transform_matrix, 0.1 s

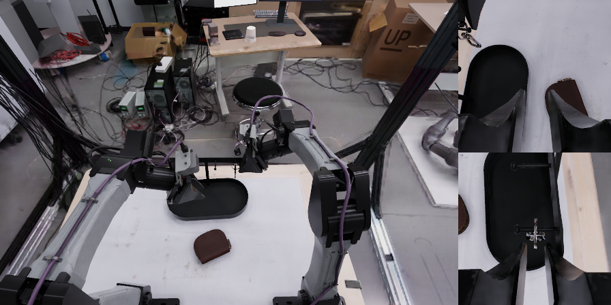R 382 -54 176, 4 88 -47, 100 -6 -3, 18. L 248 65 248, 12 -89 -44, -99 -12 -3, 24. Camera -92 -13 809, 65 0 -76, -1 -100 -1
right matrix: 0.051 0.998 0.038 0.382 0.469 -0.057 0.881 -0.054 0.881 -0.027 -0.471 0.176; gripper: 0.018
left matrix: 0.022 -0.992 0.122 0.248 -0.443 -0.119 -0.888 0.065 0.896 -0.034 -0.443 0.248; gripper: 0.024

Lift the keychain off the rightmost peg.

right matrix: 0.035 0.999 0.041 0.381 0.473 -0.053 0.879 -0.054 0.880 -0.011 -0.475 0.179; gripper: 0.019
left matrix: 0.023 -0.992 0.121 0.248 -0.443 -0.119 -0.888 0.065 0.896 -0.034 -0.443 0.248; gripper: 0.023
